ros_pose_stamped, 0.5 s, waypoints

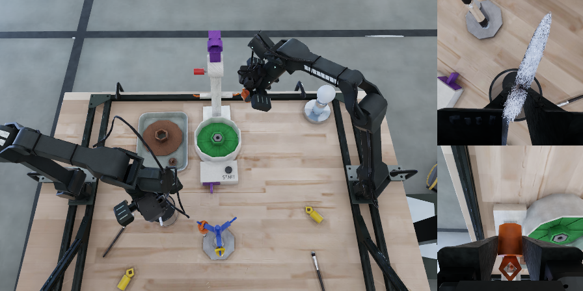R 298 -85 139, -3 47 -88, -100 -5 0, 28. L -85 179 144, -22 -27 -94, -54 83 -11, 11. Camera -294 4 1020, 42 1 -91, 0 -100 -1
right_pose: {position: {x: 0.2981, y: -0.0851, z: 0.1391}, orientation: {x: -0.702, y: 0.670, z: 0.176, w: 0.165}}
right_gripper: {position: 0.0278}
left_pose: {position: {x: -0.0849, y: 0.1787, z: 0.1442}, orientation: {x: 0.271, y: -0.946, z: 0.102, w: 0.143}}
left_gripper: {position: 0.0106}

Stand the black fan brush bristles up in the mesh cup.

right_pose: {position: {x: 0.2978, y: -0.0848, z: 0.1390}, orientation: {x: -0.701, y: 0.671, z: 0.176, w: 0.165}}
right_gripper: {position: 0.0000}
left_pose: {position: {x: -0.0849, y: 0.1785, z: 0.1174}, orientation: {x: 0.268, y: -0.947, z: 0.099, w: 0.145}}
left_gripper: {position: 0.0000}
